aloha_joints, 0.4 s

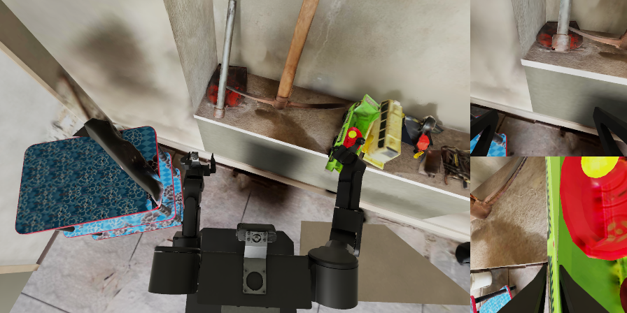R joints -19 27 -5 -81 -50 -20 60, 520 -411 107, 68 11 -72, -37 -80 -48, 13. L joints -1 -4 1 112 6 0 -43, 449 210 160, 93 -5 -36, -4 -100 4, 99. Camera 46 52 1170, 37 1 -93, 3 -100 1
[-0.016, -0.072, 0.009, 1.959, 0.113, 0.006, -0.747, 0.99, -0.331, 0.465, -0.095, -1.420, -0.869, -0.349, 1.043, 0.13]

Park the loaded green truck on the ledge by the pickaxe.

[-0.016, -0.072, 0.009, 1.959, 0.113, 0.006, -0.747, 0.99, -0.314, 0.457, -0.100, -1.479, -0.854, -0.369, 1.033, 0.00]
